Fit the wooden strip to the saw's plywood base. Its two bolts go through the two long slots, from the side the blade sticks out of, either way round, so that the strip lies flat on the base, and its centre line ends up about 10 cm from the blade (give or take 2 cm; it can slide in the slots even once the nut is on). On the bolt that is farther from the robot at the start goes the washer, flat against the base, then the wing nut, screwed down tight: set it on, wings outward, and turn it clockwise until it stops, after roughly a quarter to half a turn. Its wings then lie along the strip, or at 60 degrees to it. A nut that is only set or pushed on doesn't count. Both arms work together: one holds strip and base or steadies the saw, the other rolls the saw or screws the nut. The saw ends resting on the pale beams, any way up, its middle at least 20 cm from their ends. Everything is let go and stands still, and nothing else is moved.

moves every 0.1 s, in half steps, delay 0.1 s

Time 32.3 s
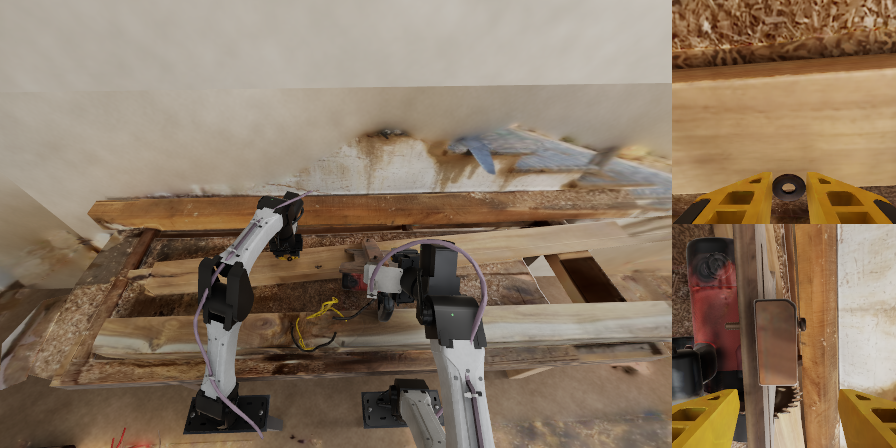C551 R538648330474565571504427568052 L464695367498600501600502504017

R492534526
R492532526496504498500
R495528516496506498500
R495522514498506497500
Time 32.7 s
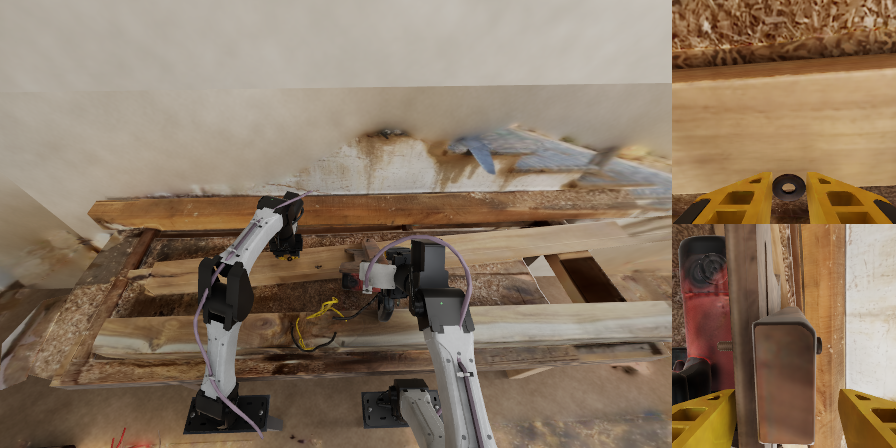C551 R536654335473566570503428569052 L464695367498600501600502504017

R497520512499506498500
R498518514497506500500
R499520511496504498500
R496518511
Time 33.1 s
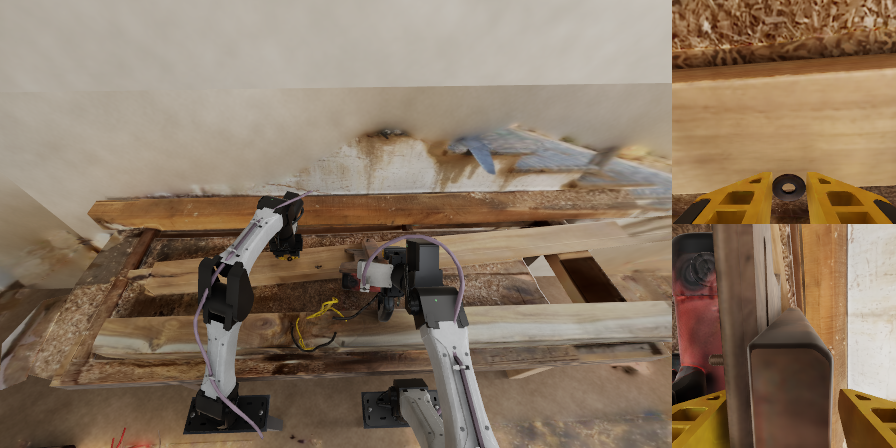C551 R536656337474566570504428569052 L464695367498600501600502504017

R496518511
R496514511
R499512506
R500508503
